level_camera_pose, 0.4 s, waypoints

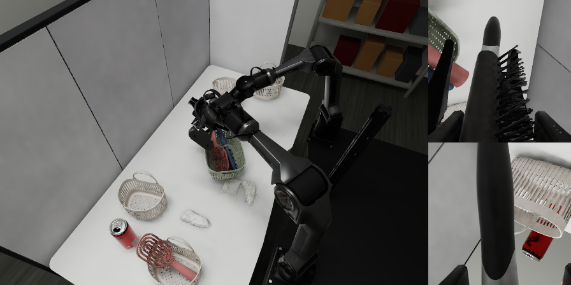R -50 688 606, -72 50 -47, 69 54 -49, 50. L -32 602 567, -26 78 57, -79 -51 34, 38. Camera 897, 0 79 61, 100 0 0
R487672402428550453569554451050 L492651392474578557421449534038

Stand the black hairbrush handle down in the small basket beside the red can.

R501660413426549454559580490050 L484642390462574555457433561000
